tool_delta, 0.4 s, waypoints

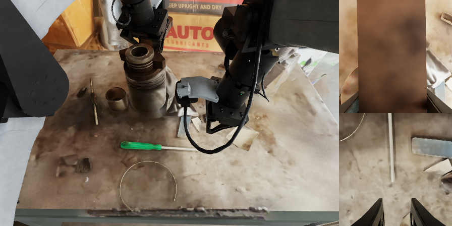R 96 352 262, -22 98 1, 8 1 100, 28. L -45 283 459, 15 95 29, 94 -4 -34, 53. Camera 463, 1 77 64, 100 -1 0

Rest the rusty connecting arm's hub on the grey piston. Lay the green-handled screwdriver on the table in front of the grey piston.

R492493482501500496501 L498489489506501499459
